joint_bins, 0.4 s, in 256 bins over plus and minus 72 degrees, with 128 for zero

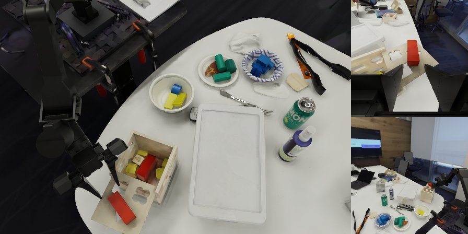R joints -42 140 88 11 -25 -21, 488 -336 160, 79 -13 -60, -16 -99 1, 47. Camera 724 -342 845, -32 34 -88, 74 67 0

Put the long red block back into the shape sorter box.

129 132 137 124 129 129 137
